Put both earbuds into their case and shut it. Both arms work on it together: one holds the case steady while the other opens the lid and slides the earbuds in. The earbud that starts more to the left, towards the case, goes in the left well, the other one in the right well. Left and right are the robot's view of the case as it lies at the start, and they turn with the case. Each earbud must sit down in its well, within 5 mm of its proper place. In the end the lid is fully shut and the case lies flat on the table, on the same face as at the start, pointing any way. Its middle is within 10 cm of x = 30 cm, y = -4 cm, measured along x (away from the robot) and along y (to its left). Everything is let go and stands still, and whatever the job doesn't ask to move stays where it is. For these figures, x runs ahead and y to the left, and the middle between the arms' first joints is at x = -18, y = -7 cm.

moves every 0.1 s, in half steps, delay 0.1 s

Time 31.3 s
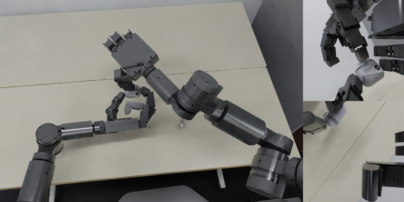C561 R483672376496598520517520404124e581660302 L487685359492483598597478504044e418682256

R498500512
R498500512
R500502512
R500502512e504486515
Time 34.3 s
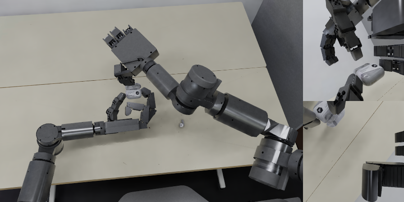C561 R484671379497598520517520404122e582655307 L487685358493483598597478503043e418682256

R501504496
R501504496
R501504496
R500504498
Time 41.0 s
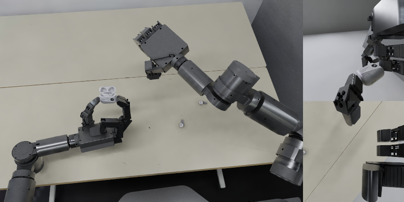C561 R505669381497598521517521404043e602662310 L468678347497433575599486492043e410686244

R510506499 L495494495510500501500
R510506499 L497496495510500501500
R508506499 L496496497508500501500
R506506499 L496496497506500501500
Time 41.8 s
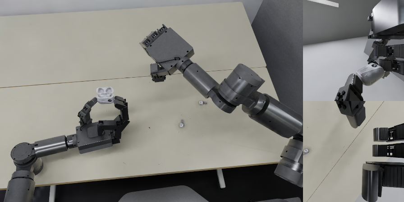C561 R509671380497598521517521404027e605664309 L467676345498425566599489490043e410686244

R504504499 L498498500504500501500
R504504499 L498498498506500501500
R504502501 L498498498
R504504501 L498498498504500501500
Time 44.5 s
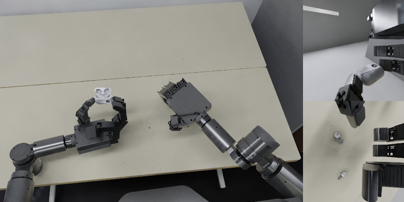C561 R524703350489598515514516402028e616690266 L465675344499419558599492489043e410686245

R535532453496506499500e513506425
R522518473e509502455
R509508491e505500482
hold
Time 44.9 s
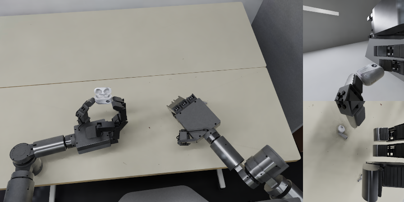C561 R530709342490599513510514402028e618691252 L465675344499419558599492489043e410686245

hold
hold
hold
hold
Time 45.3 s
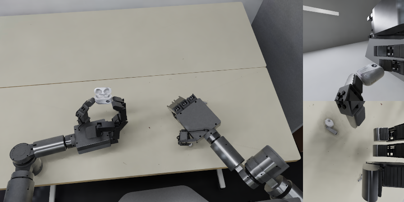C561 R530709342490599513510514402028e618691251 L465675344499419558599492489043e410686245

R506500489
R511502477
R512504475
R512504475
R509502483
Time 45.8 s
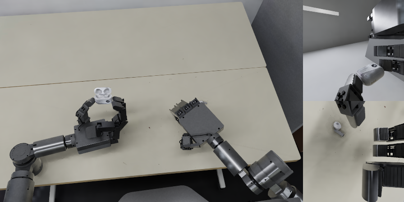C561 R532709339490599513510514402028e620691247 L465675344499419558599492489043e410686245

R506502485
R509502483
R509504481
R509504483
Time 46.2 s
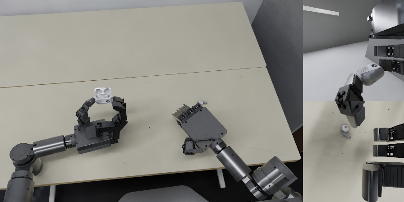C561 R534709334490599513510514402028e621691242 L465675344499419558599492489043e410686245

R508502485
R506502487
R503502490
R505502491
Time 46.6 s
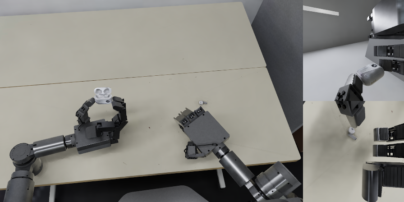C561 R536710331490599513510514402028e623690238 L465675344499419558599492489043e410686245

R505500491
R503500490
R503502492
R503502492
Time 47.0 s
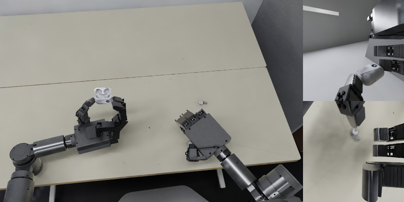C561 R537710330490599513510514402028e623690236 L465675344499419558599492489043e410686245

R503500492
R503500494
R503502496
R503502494
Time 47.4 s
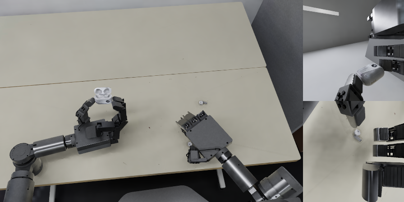C561 R537710328490599513510514402028e624689235 L465675344499419558599492489043e410686245

R503500494
R503500496
R503500496
R503500496
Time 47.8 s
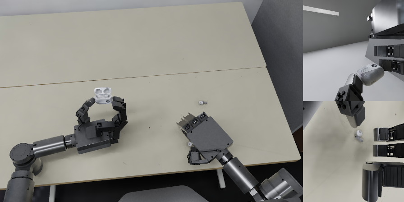C561 R538710327490599513510514402028e624689233 L465675344499419558599492489043e410686245

R501502496
R501502496
R503500496
R503500494
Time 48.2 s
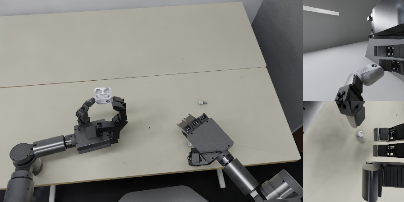C561 R538710326490599513510514402028e625689232 L465675344499419558599492489043e410686245

R503500494
hold
hold
hold
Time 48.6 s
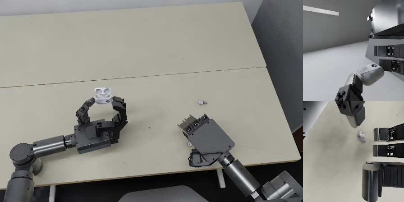C561 R539710325490599513510514402028e624688231 L465675344499419558599492489043e410686245

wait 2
R507506505492510497500
R517514510485518494500
R519514511483522493500
R517512510483522493500
R516512512481522493500
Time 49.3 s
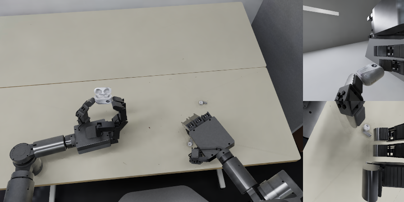C561 R542713327495600506500506400028e619688230 L465675344499419558599492489043e410686245

R518514513481520493500
R509518505490512499500
R500520500
R500516500
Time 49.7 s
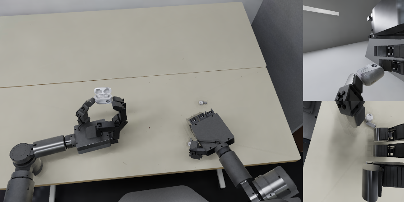C561 R545716329499600495487495401028e609688230 L465675344499419558599492489043e410686245

R500510500
R500506500
R500506500
R500506500
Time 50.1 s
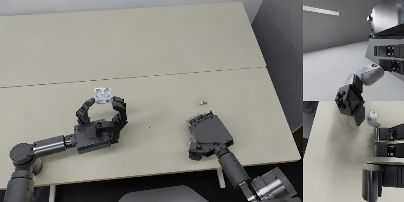C561 R545719329500600495487495401028e609688229 L465675344499419558599492489043e410686245

hold
R500502500
R494502501
R488502500
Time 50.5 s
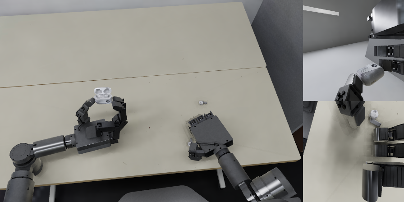C561 R545719329500600495487495401028e609688229 L465675344499419558599492489043e410686245

R490500501
R490500501500494500500
R488500498500490500500
R490500499500490500500
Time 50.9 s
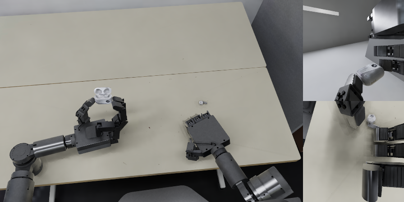C561 R542719329499600495489494401028e609688231 L465675344499419558599492489043e410686245

R492500499500490500500
R492500499500490500500
R492500499500492500500
R494500497500494500500
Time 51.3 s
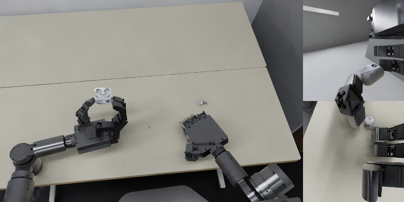C561 R540719329499600494496494400028e614690235 L465675344499419558599492489043e410686245

R494500497500494500500
R494502497500494500500
R494500499500494500500
hold
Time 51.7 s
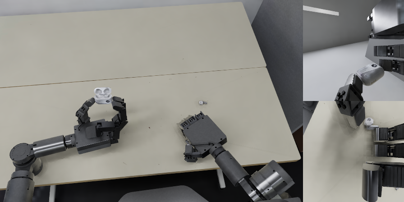C561 R539720328499600494501494400028e616690238 L465675344499419558599492489043e410686245

R496500497
R496500497500498500500
R496500497500496500500
R497500495
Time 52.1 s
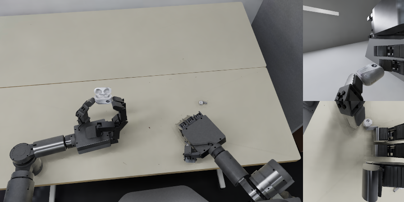C561 R538719328499600494503494400028e617691239 L465675344499419558599492489043e410686245

R496500497500496500500
R496500497
R496500497500496500500
R496502497
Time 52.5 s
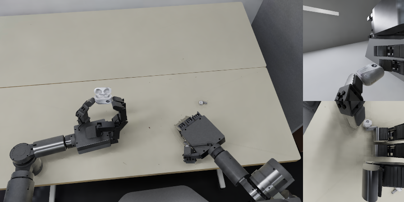C561 R537719327500600494505494400028e619691241 L465675344499419558599492489043e410686245

R496500497500498500500
hold
hold
hold
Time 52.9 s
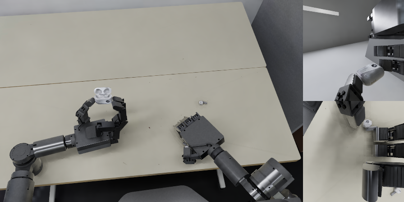C561 R537719327500600494507494400028e619691242 L465675344499419558599492489043e410686245

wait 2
R497500495500494500500
R495500491500488500500
R495500491500488500500
R497500493500492500500
R497500495500492500500
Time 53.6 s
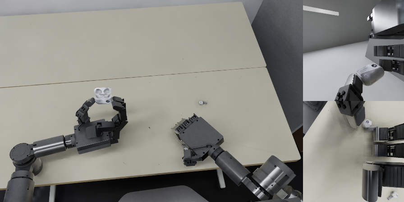C561 R536719325500600494514494401028e624691246 L465675344499419558599492489043e410686245

R497500493500492500500
R497500493500492500500
R499502496500494500500
R499500496500494500500
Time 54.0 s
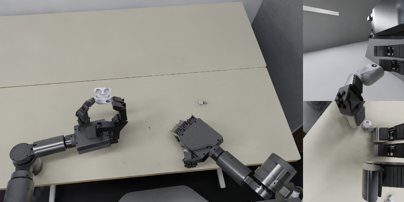C561 R535719324500600495520495402028e627691250 L465675344499419558599492489043e410686245

R497500495
R498500498500496498500
R498500498
R499500496500498500500
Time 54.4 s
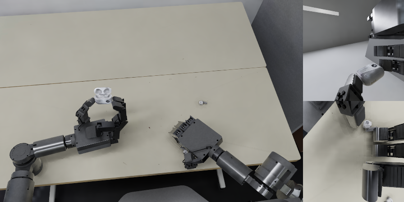C561 R535719323501600494523494403028e629691252 L465675344499419558599492489043e410686245

R501500496500496500500
R501500496
R499500496500498500500
R499500494500496500500
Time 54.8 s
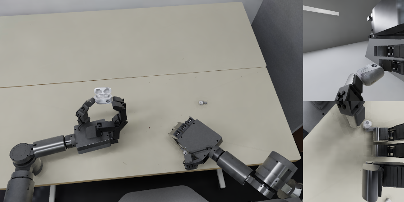C561 R534719323501600495525494403028e630690253 L465675344499419558599492489043e410686245

R499500494
R499502496500496500500
R501502496
Re501500494
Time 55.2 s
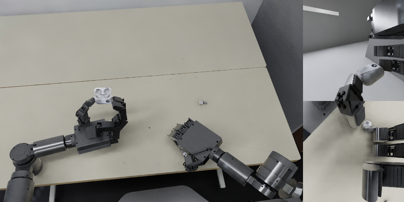C561 R534719321501600495527495404028e632690254 L465675344499419558599492489043e410686245

hold
hold
hold
hold
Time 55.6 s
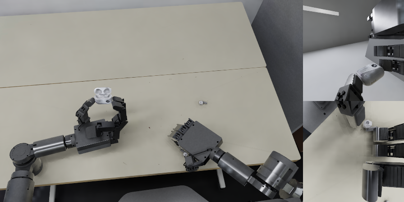C561 R534719321502600495528495404028e632690254 L465675344499419558599492489043e410686245

R499500496500496500500
R497500492500494500500
R497500492500494500500
R497500495
R499500496500496500500
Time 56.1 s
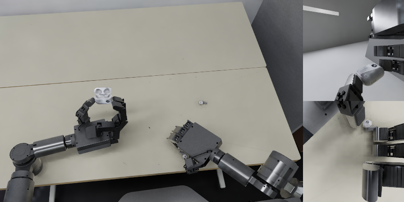C561 R534719320502600495531495405028e634690255 L465675344499419558599492489043e410686245

R499500494
R499500494500496500500
R499500494
R499500496500498500500
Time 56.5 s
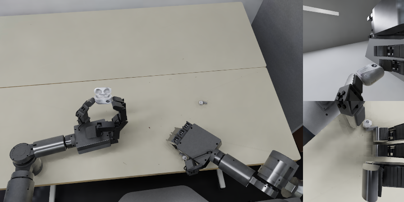C561 R534720319502600495534495406028e635689257 L465675344499419558599492489043e410686245

R499500496500496500500
R498498498
R499500496
R501500496
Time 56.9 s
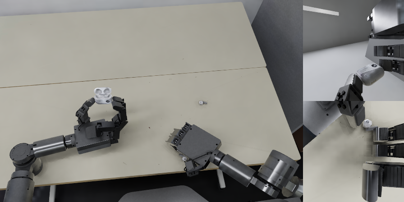C561 R533720318502600495536494407028e636689257 L465675344499419558599492489043e410686245

R501498496
R499500496500498500500
R499500496e508496511
R501498496500498500500
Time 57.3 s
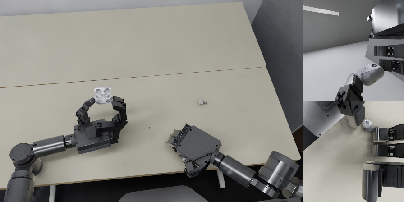C561 R533719317502600495536494407028e636689257 L465675344499419558599492489043e410686245

R501500496
R499500496500498500500
hold
hold
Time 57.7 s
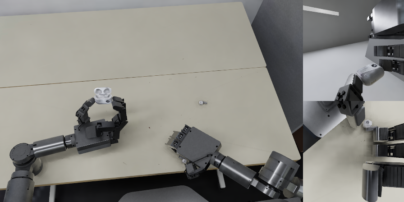C561 R533719316502600495537494407028e637689259 L465675344499419558599492489043e410686245

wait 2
R500492500
R500482500
R498490498512508504500
R499500496523516505500
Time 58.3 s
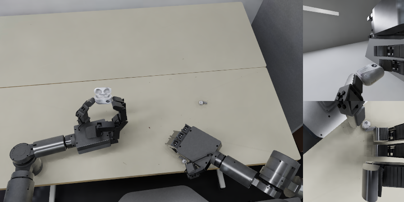C561 R533718316502600494537494407028e637689259 L465675344499419558599492489043e410686245

R499502494524520503500
R495500493524522503500
R491498495524522503500
R489500492522522501500
